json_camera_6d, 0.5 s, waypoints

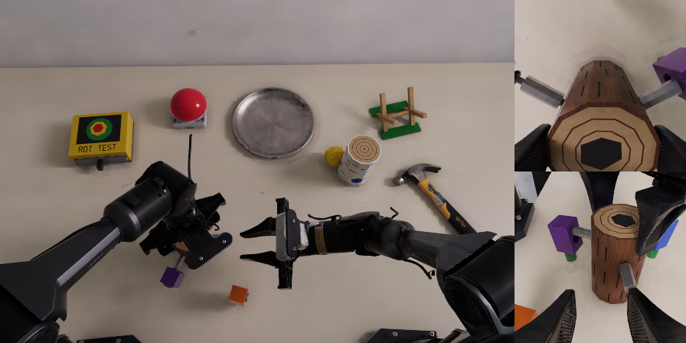R -17 139 764, -91 17 37, -1 -92 40, 35. L -129 123 783, 0 44 90, -82 51 -26, 70. Camera 876, 0 -43 -90
{"right": {"position": [-0.017, 0.139, 0.764], "rotation": [-0.404, -0.362, -0.840, -0.005, -0.917, 0.398], "gripper": 0.035}, "left": {"position": [-0.129, 0.123, 0.783], "rotation": [0.574, 0.736, -0.359, -0.819, 0.514, -0.255], "gripper": 0.070}}

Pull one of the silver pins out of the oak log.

{"right": {"position": [-0.012, 0.117, 0.799], "rotation": [-0.409, -0.351, -0.842, -0.092, -0.903, 0.421], "gripper": 0.034}, "left": {"position": [-0.128, 0.123, 0.786], "rotation": [0.582, 0.732, -0.356, -0.814, 0.524, -0.252], "gripper": 0.050}}
